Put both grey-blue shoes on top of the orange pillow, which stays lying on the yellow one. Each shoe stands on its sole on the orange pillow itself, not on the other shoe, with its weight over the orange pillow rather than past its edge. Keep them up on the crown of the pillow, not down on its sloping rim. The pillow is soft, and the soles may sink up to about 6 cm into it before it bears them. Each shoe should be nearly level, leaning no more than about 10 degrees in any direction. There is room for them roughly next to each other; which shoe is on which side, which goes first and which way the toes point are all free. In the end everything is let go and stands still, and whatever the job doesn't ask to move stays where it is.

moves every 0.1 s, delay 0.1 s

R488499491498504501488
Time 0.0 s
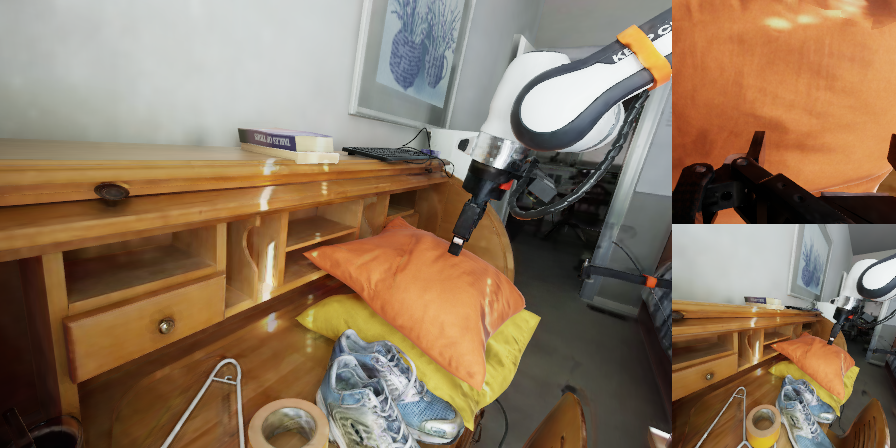C516 R565551401488598515449507414085e641443305

R477499481497508501488
R471498477496509501491
R465498471495511501487
R463498469493512501487
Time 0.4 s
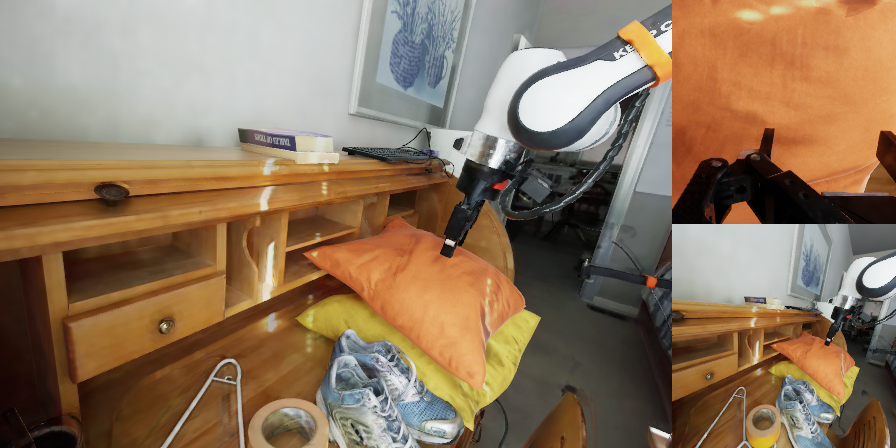C516 R560551397488598514444505417073e640443304

R462497470493513501487
R461499470492514501482
R460502470492515501487
R461504471492515501487
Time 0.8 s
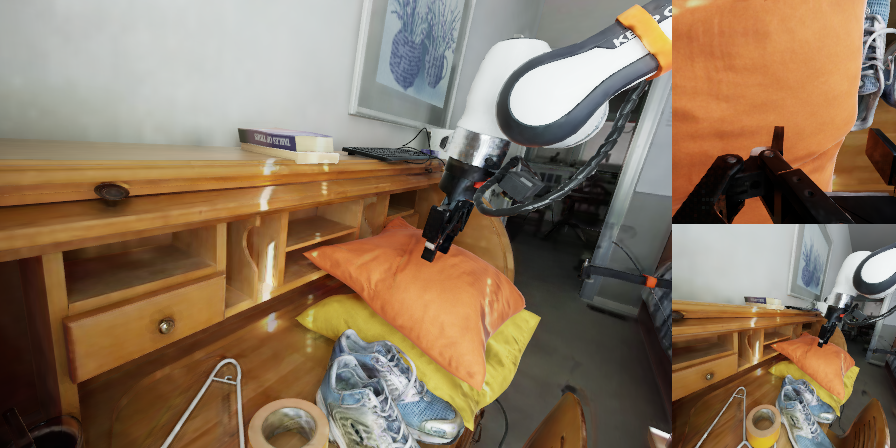C516 R549551388487599511435500424056e637443304

R461509471492515501487
R461512471491516501493
R463514473491516501495
R463518475492516501500
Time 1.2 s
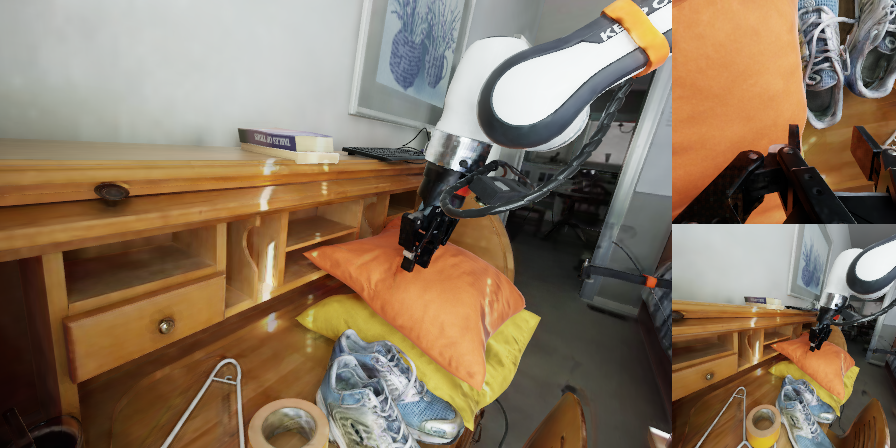C516 R539554379486599506425494434040e633444306

R463522476492516502500
R463524478492516502500
R464528479493516502500
R464531480493516502500
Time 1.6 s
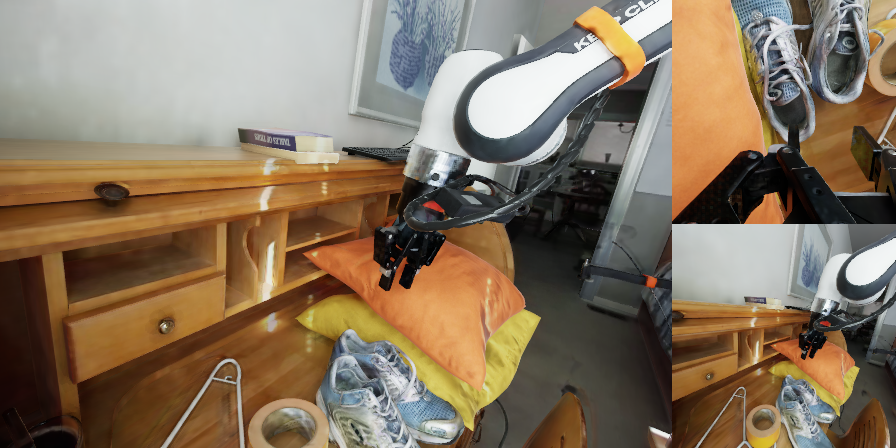C516 R530561371486599501416489447040e627445308

R466530482493515502500
R473523487495512502500
R476519490496511502500
R479515492496510502500
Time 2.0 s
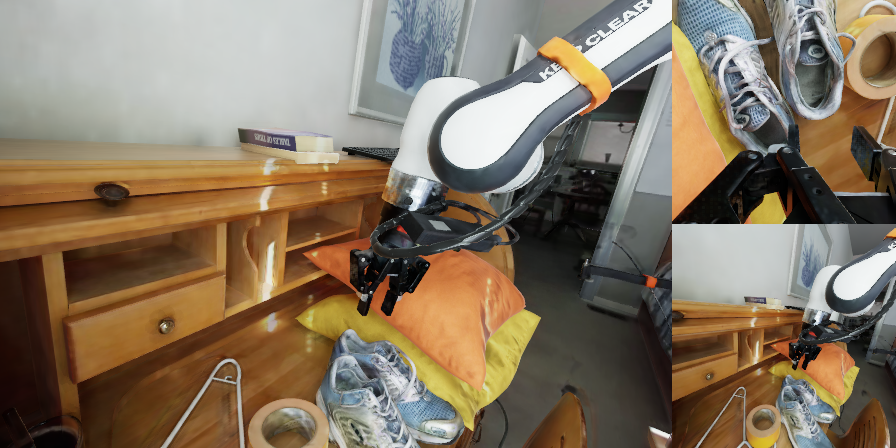C516 R523569366484599498410485458040e620447311

R480513491496509502500
R482511492496507502500
R483510493497506502500
R485508494497506501500
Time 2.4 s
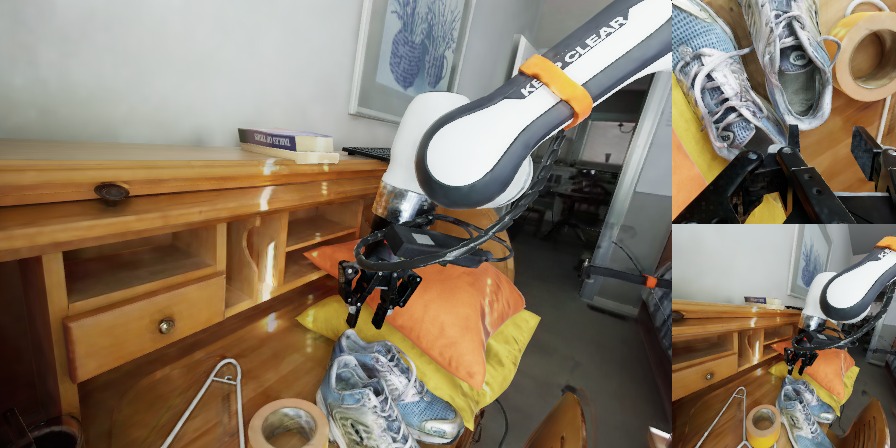C516 R519574363483598496408483465040e616448313

R486507495498505501500
R486506495498505501500
R486506495498505501500
R487505495498505501500
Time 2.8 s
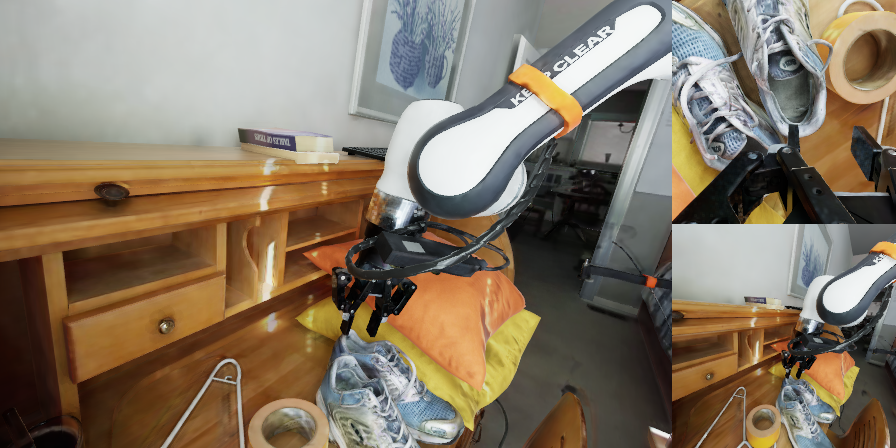C516 R517576362483598496407482469040e614449313

R489504496498504501500
R491502498498503501500
R492500499498502501500
R492499499
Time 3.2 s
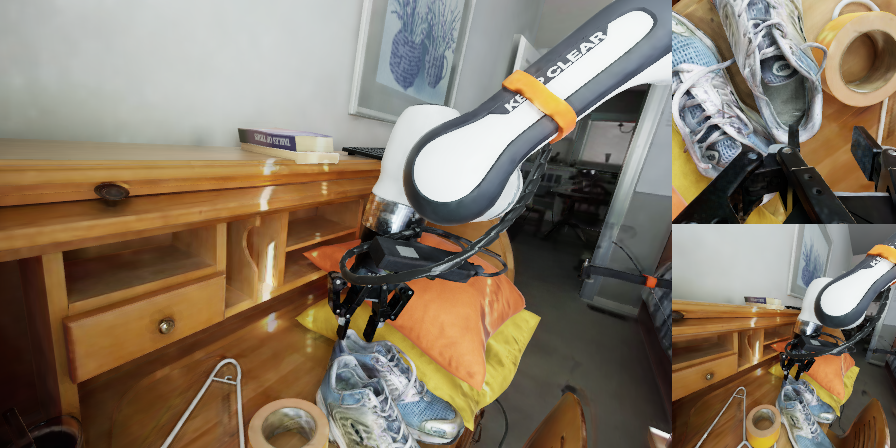C516 R516578361483598495406482471040e612450314

R493499499
R493499499
R494499499
R496500499
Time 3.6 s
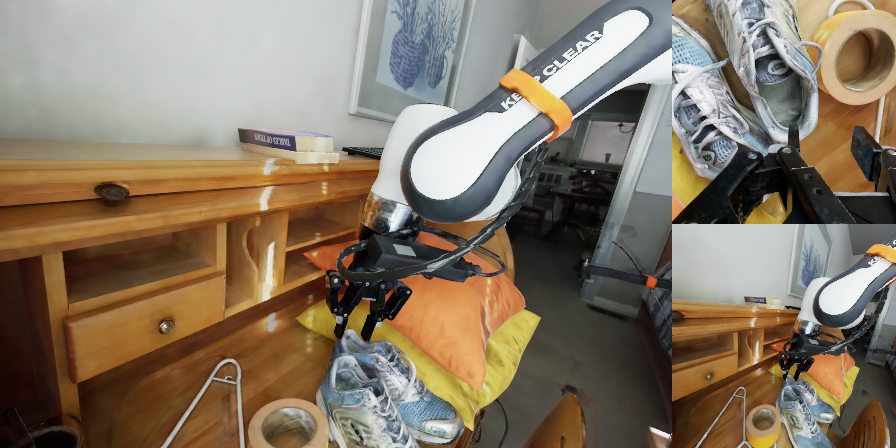C516 R515577361482598495406481472040e612450314

R498500499
hold
hold
hold
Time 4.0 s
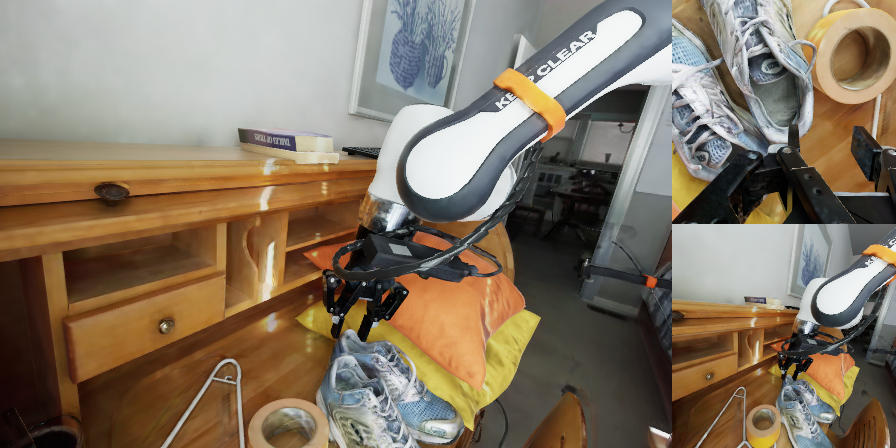C516 R514578361482598494406481472040e611451314

R502499499
R502499499
R502499499
R502499499
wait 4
R498513501500498500500
R495528502500497501500
R492543501501496501500
R488553502501495501500
R489544504502496501500
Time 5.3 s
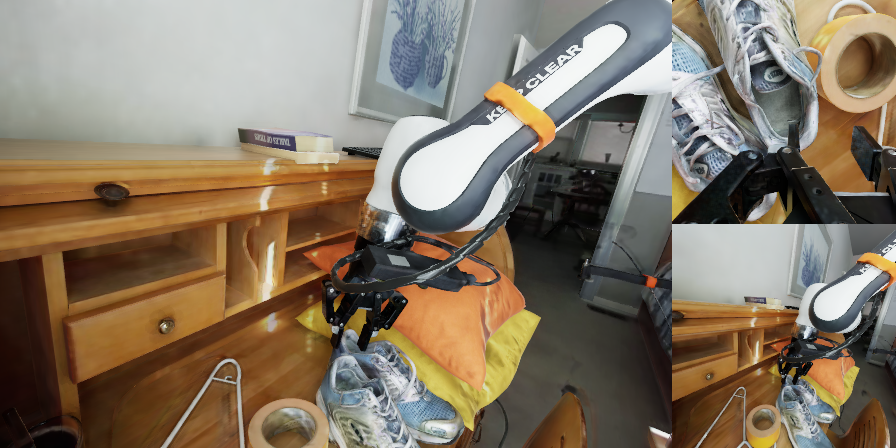C516 R514583360483598493406481472040e608452316

R488540504502497502500
R486537505502498502500
R487533504502498503500
R487532504502498502500
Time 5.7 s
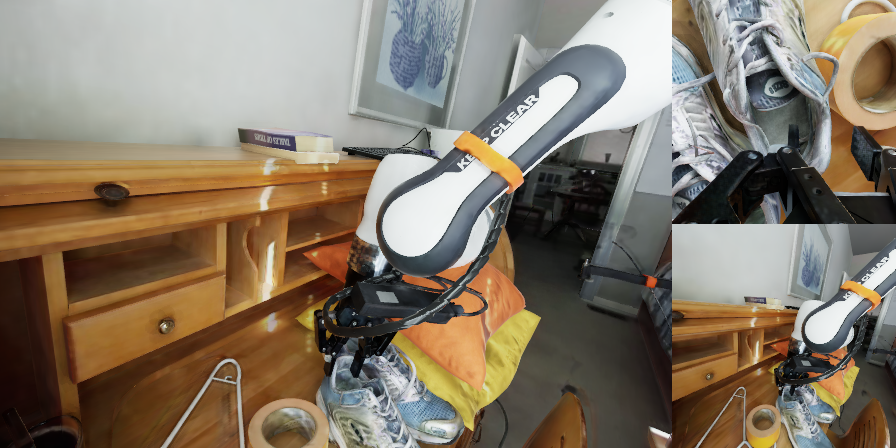C516 R512594359483598493406482471040e601457319

R489526504502497502500
R491519505502497502500
R492511505502498503460
R493507505502498503460
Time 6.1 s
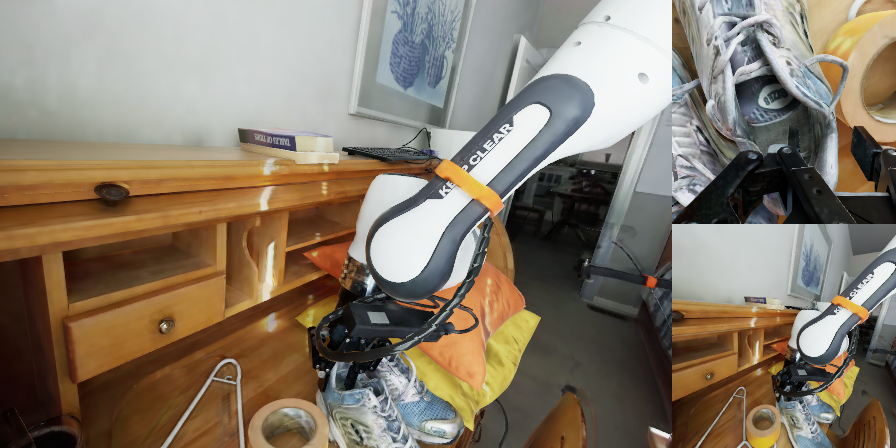C516 R511601359484598492406482470039e597460321

R495504504502498503463
R495504504502498503472
R496504504502498502481
R498505504501498502485
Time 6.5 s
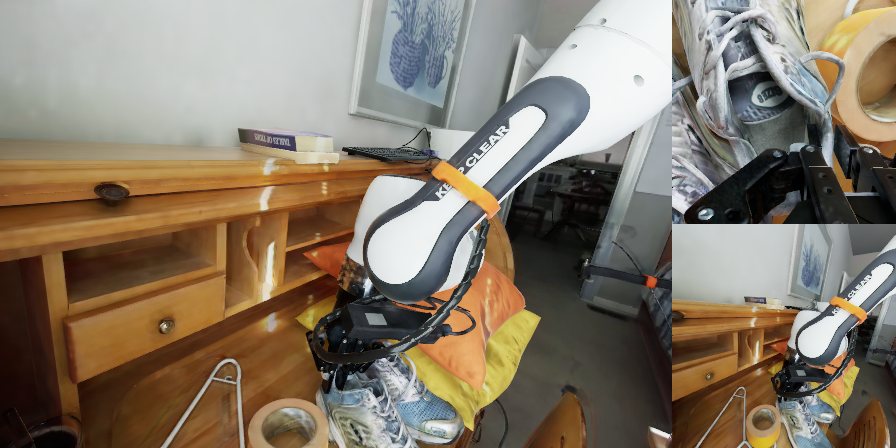C516 R510601359483598493407481470015e597461321

R499505504501499501485
R500504503501500501486
R500504502
R500504502
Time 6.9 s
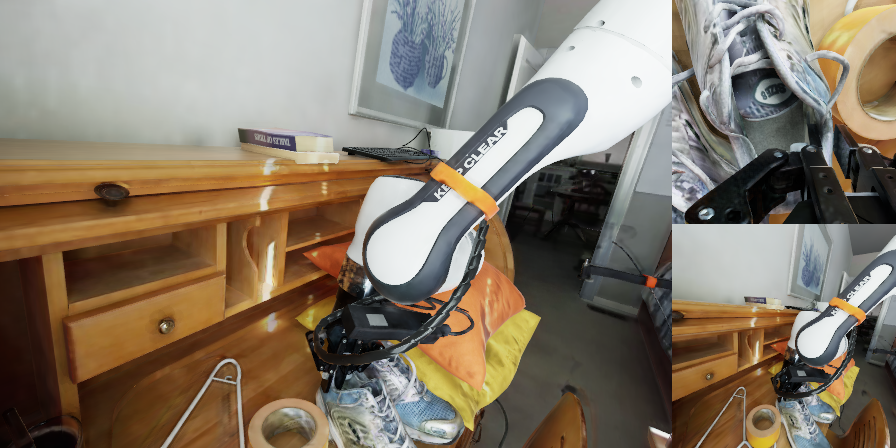C516 R509601360482598493407481468014e597461321

R500504502
R500504502
R501491503
R502478503
R503457504
R505438504
R508420502
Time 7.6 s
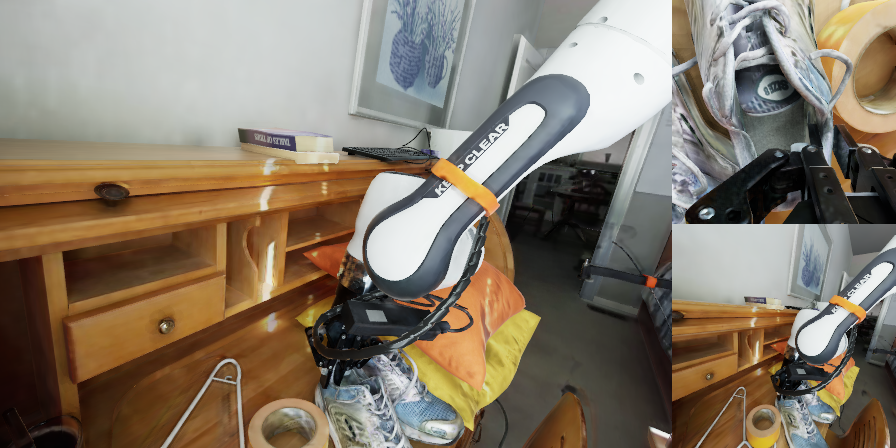C516 R508598361481598494407480468013e598460321

R511409500
R513427498
R514451496500501497490
R515474495500501496490
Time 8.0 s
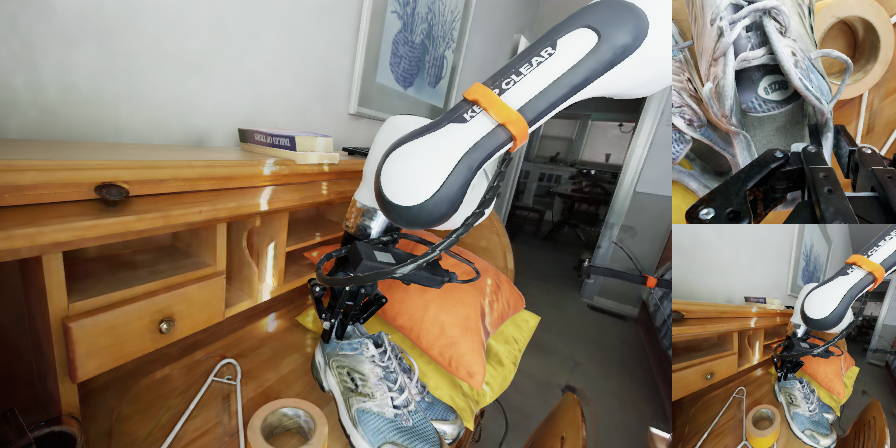C516 R507579362478597493408477467013e607453317

R515490495500501495490
R515495496500501495490
R513494497500501495490
R510492497501502497490
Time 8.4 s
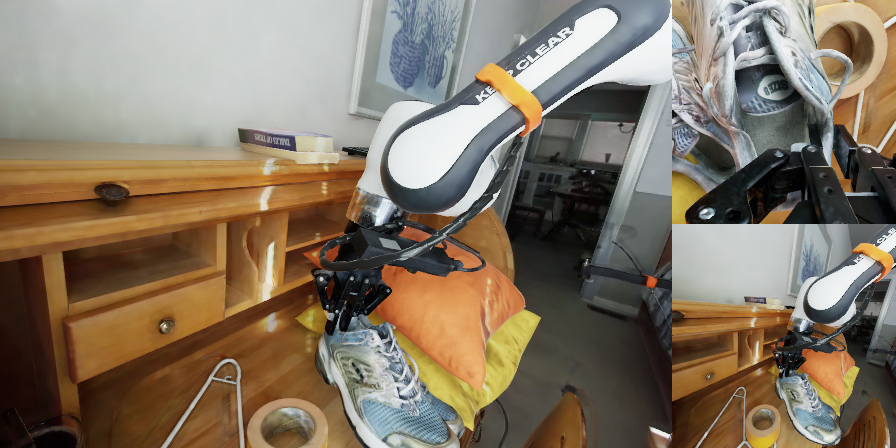C516 R509576362480598493408478467013e609452315

R507490498
R504491497
R503494498
R502498499
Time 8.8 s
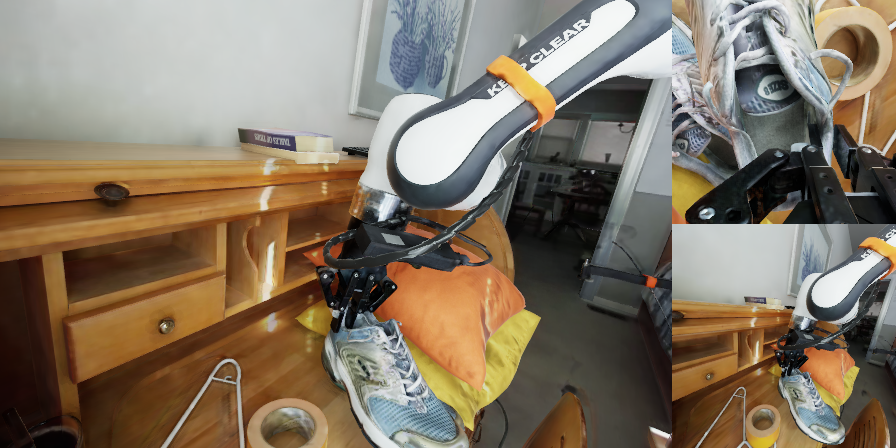C516 R510574361482598494407481469013e611451314

hold
R500503501
R498503501
R497502501
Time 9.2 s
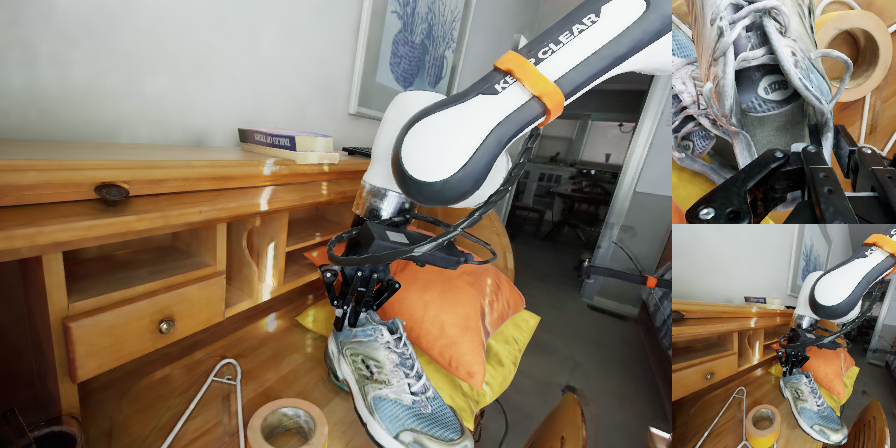C516 R511574361482598494407481469013e612450314

R497502501
R497502501
R497502501
R497501501
R497501501
R497501502
R497501502
R497501502
R497501502
R497501502
R498501501
R498500501
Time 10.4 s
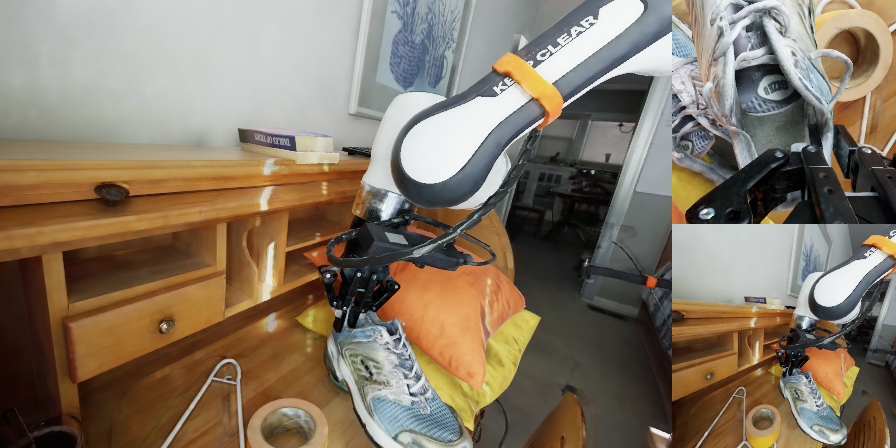C516 R511574361482598494407481469013e611450314

hold
hold
hold
hold
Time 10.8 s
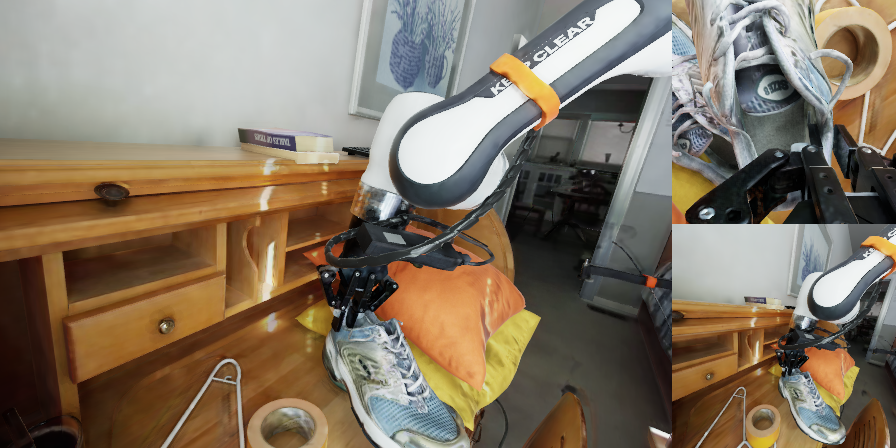C516 R511574361481598494407480469013e611451314

hold
R501479500499498499490
R502457501499497499490
R504434502499495499490
R508418503499495499490
R516411509499494498490
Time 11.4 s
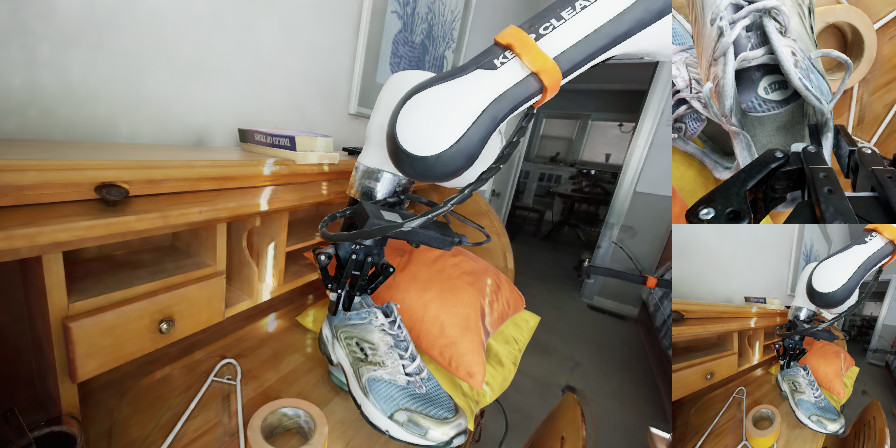C516 R508562362481598494408480466013e615449312

R521412515499494498490
R529425529499493498490
R534438542499493497490
R535460547499494497490
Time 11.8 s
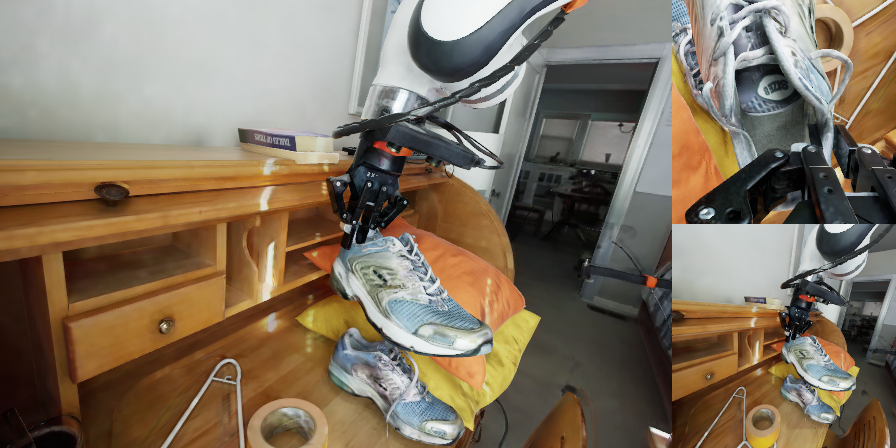C516 R512540368482598493410481462013e622446310

R533477547499495497490
R529488543499495498490
R521495529499496498490
R519498529498496498490
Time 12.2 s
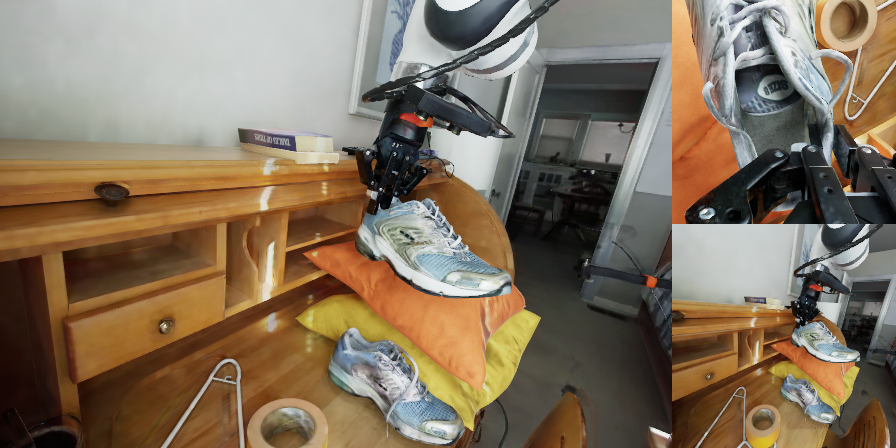C516 R521532382483598493411482458013e624446311

R519499531498496498490
R521499537498496498490
R517499532498496498490
R518499533497496498490
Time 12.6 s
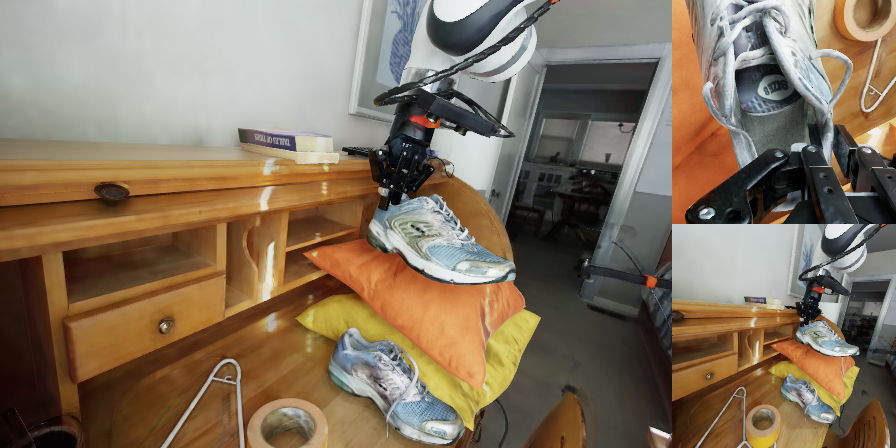C516 R527532392484599493412483456013e623447314

R518499534497496499490
R519498538497496499490
R515498531497497500490
R515498532497497500490
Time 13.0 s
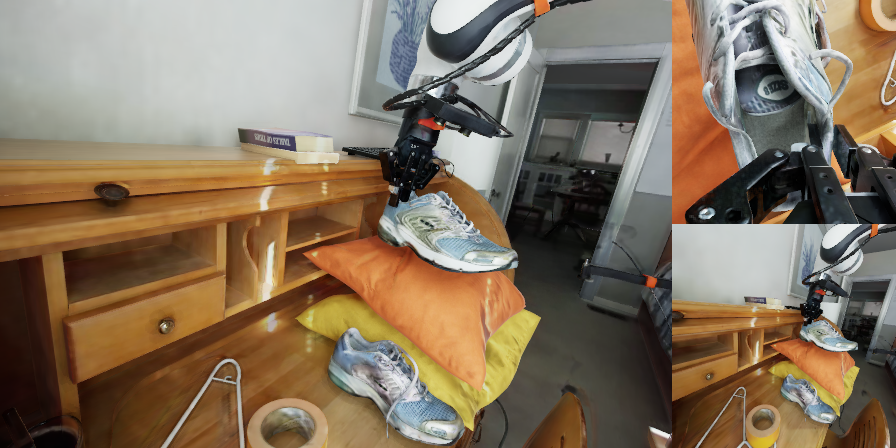C516 R534532403486599493413485454013e621448318

R515498532497496500490
R517498536496496500490
R513498530496497501490
R513498532496497501490
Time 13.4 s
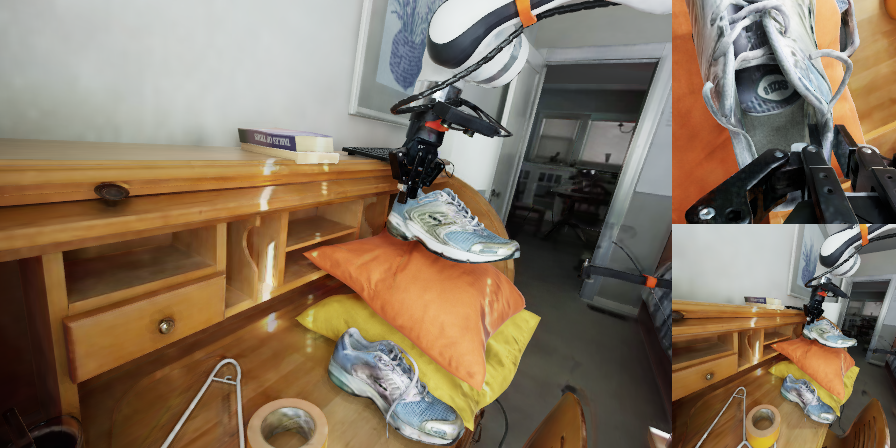C516 R540532414488599494414486451013e619450322

R513498534496497501490
R515497538496496501490
R512497531496497502490
R513499533497497502490
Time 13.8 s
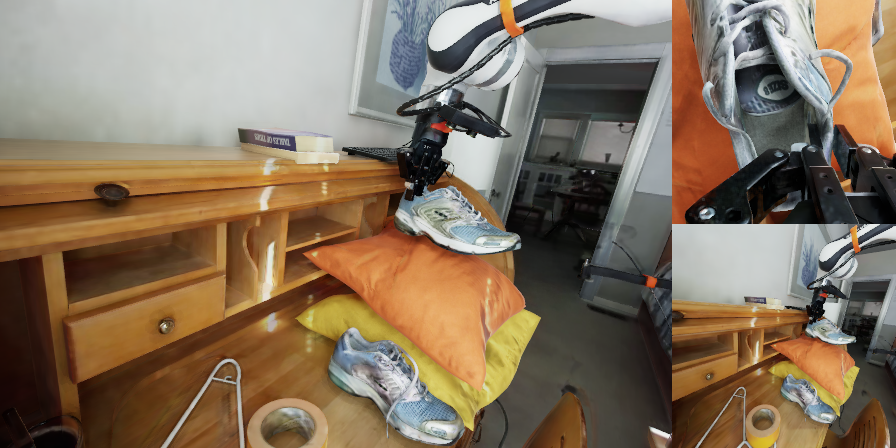C516 R546532424489599493415486450013e617453327

R513501535497496501490
R515502538497496501490
R511501531497496501490
R509513528497497502490
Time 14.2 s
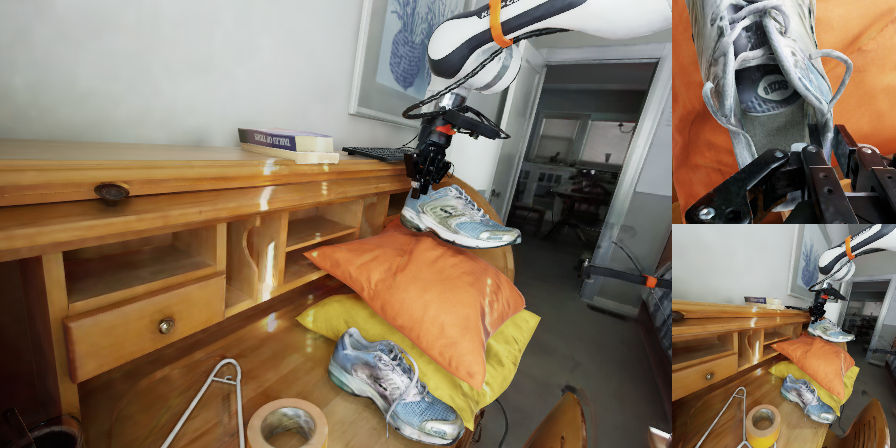C516 R552533434489599492416487448013e615456333

R507522524497497502490
R506528521496498502490
R505526519497498502490
R501524514498499502490
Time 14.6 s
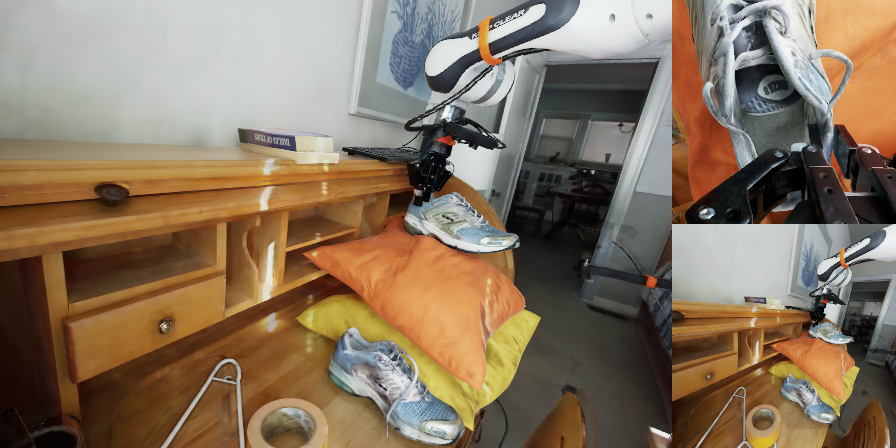C516 R555539441490599490417487446013e613460339

R498520510499499503490
R495516506500499503490
R495513504500499503490
R496511502499500503490
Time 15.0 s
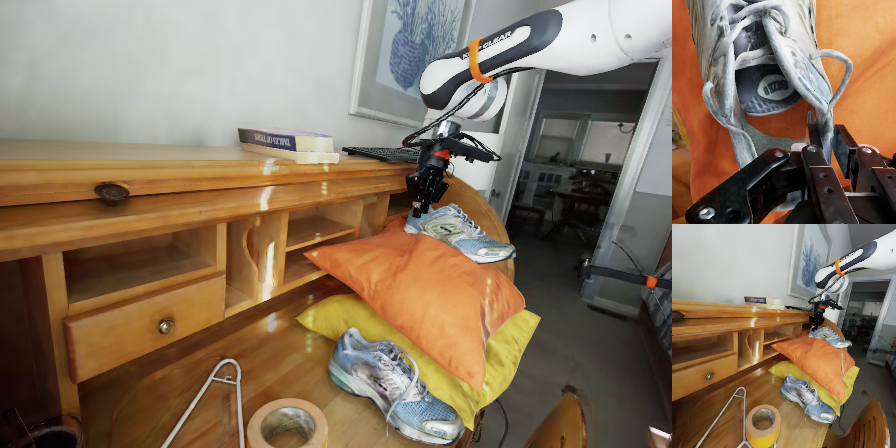C516 R556546444491599490417487446013e612463342

R496510501499500504490
R496510500499500504490
R497510500500500504490
R498510500500500503490
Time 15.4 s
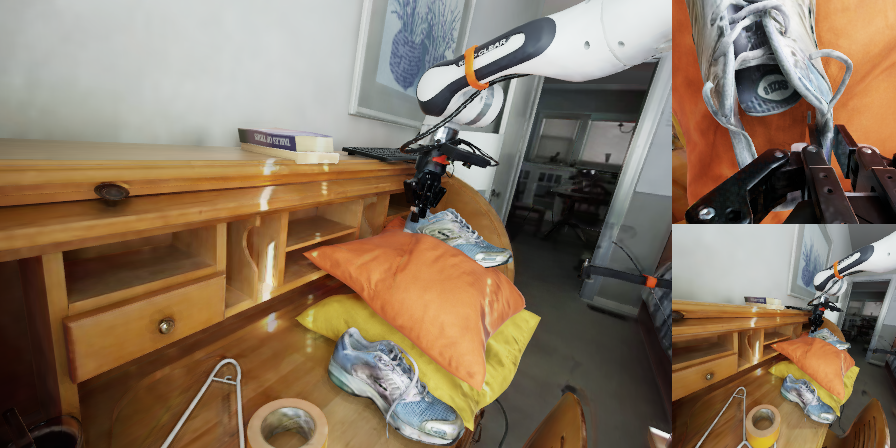C516 R556549444491599490417487446013e611464343

R498508499499500503490
R498506499499500503490
R498506499499499503490
R498506499499499503490
R498505499499500503490
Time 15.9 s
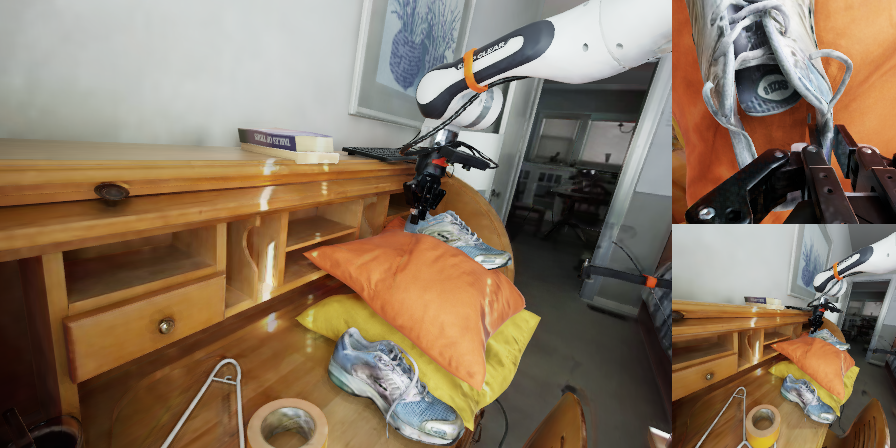C516 R556550444491599490417487446013e611465343

R498505499499500503490
R498505499
R498504499
R497503498
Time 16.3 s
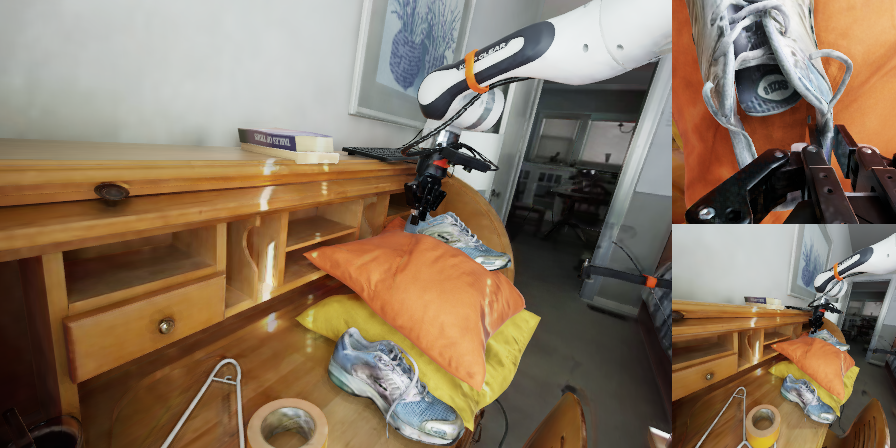C516 R556551445489599489417485446013e611465343

R497503498
R497502498500500500527
R497502498500500500527
R497502498500500500526
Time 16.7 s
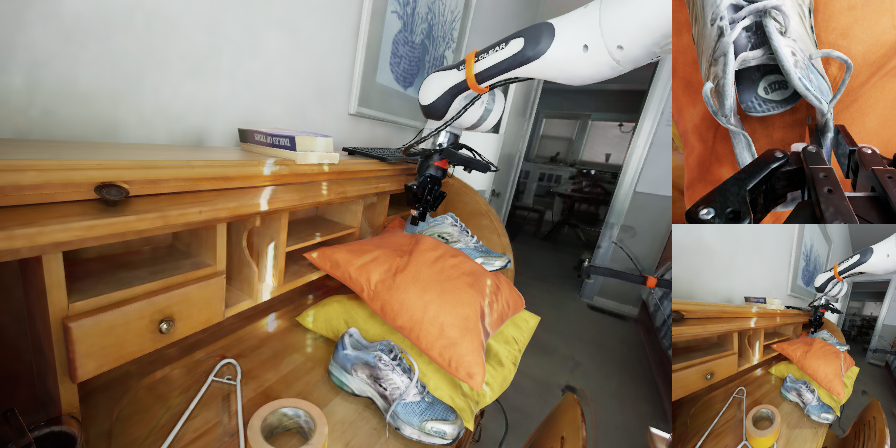C516 R556551444488599489417484446018e611465343

R499501499501500500518
R501498500501500500509
R502497500
R502496500
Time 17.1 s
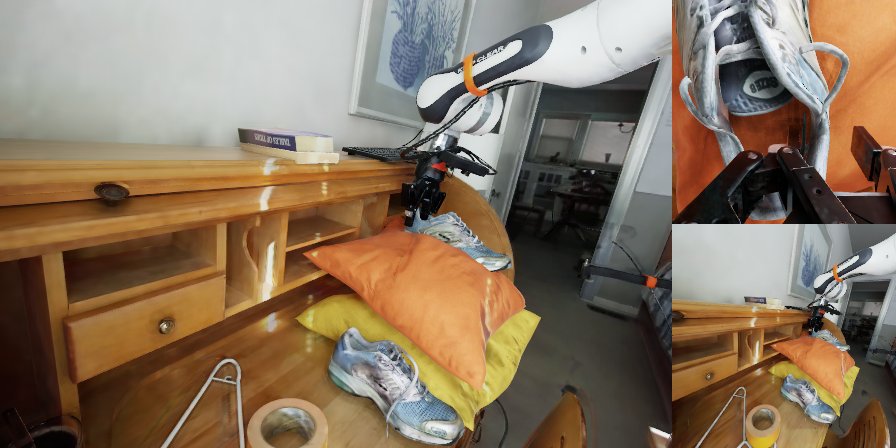C516 R555553444488599489418484446040e611465343

R503496499
R502496499
R502496499
R503497499
R503498499
R503500499
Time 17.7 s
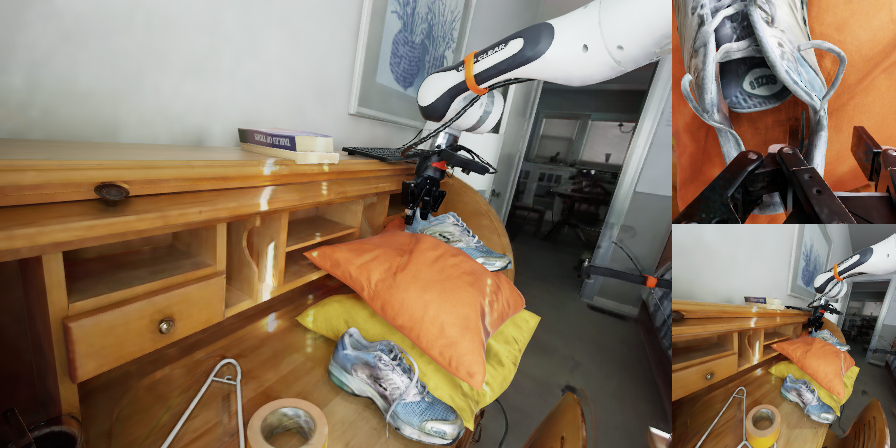C516 R555551444487599490418484446040e611464343

R503501499
R502501499
hold
hold
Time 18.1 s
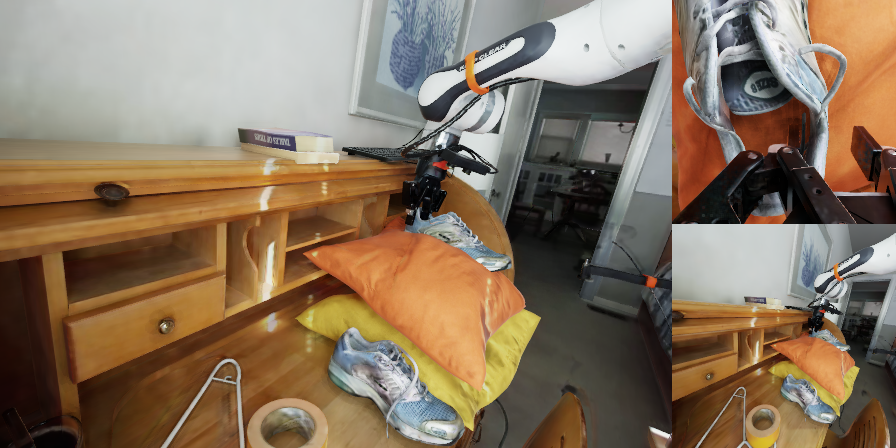C516 R555552444487599489418484446040e611464343

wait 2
R504478502
R506457505
R507435504
R507421503
R496439489
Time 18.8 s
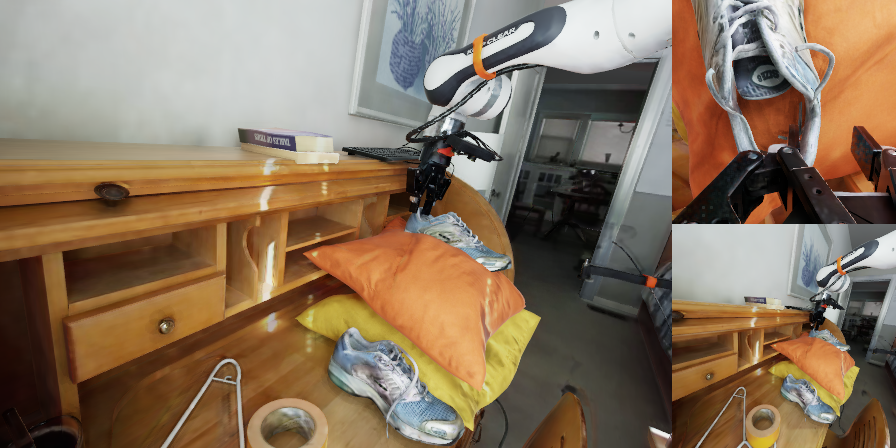C516 R557541445487599490418483445040e613462341

R486463477500500497500
R477485466500500496500
R480498471499500496500
R479506467499500497500
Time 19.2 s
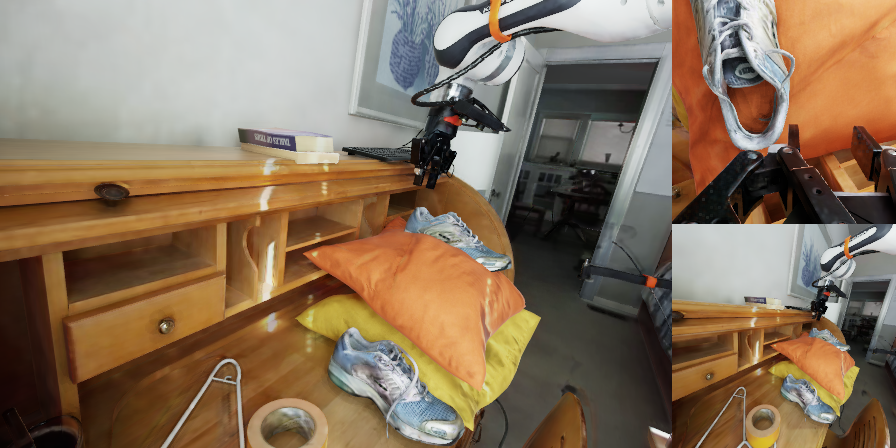C516 R554527439487599491419484444040e615459338

R481508465
R479509461501501498500
R481507467
R480506465
